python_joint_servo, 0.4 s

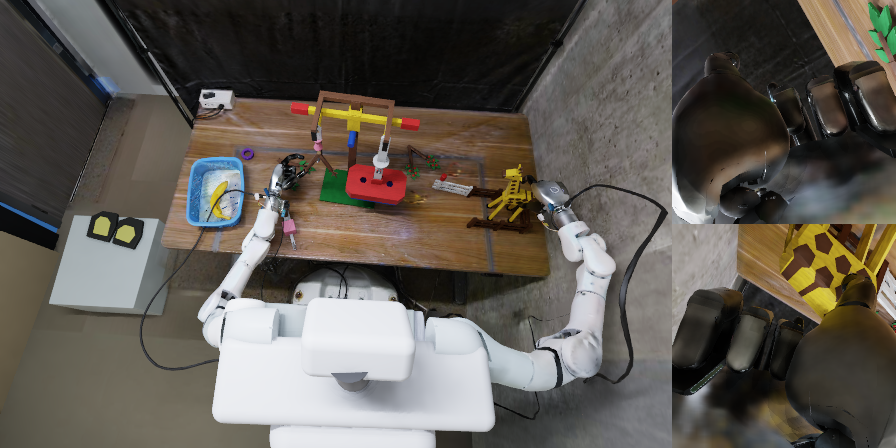R joints -86 -68 33 -75 -31 36 -4, 517 -583 187, 42 6 -90, -90 10 -42, 61, tips -34 -126 242, -32 -198 243, -7 -144 142, 13 -145 137, 32 -150 128. L joints 56 35 24 -83 -24 -22 10, 612 185 155, 47 -88 5, 86 45 -23, 42, tips -35 144 233, -37 197 234, -12 152 144, 5 158 133, 24 163 123. Camera -47 28 1254, 36 2 -93, 6 -100 0
right.servo_j([-1.501, -1.191, 0.574, -1.306, -0.536, 0.636, -0.070])
right.gripper.move(0.061)
right.move_thumb(-0.034, -0.126, 0.242)
right.move_index(-0.032, -0.198, 0.243)
right.move_middle(-0.007, -0.144, 0.142)
right.move_ring(0.013, -0.145, 0.137)
right.move_little(0.032, -0.150, 0.128)
left.servo_j([0.976, 0.612, 0.418, -1.452, -0.427, -0.390, 0.180])
left.gripper.move(0.042)
left.move_thumb(-0.035, 0.144, 0.233)
left.move_index(-0.037, 0.197, 0.234)
left.move_middle(-0.012, 0.152, 0.144)
left.move_ring(0.005, 0.158, 0.133)
left.move_little(0.024, 0.163, 0.123)

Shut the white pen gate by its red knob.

right.servo_j([-1.642, -1.106, 0.812, -1.450, -0.439, 0.642, 0.106])
right.gripper.move(0.049)
right.move_thumb(-0.032, -0.131, 0.241)
right.move_index(-0.030, -0.194, 0.243)
left.servo_j([1.105, 0.668, 0.409, -1.589, -0.206, -0.405, 0.399])
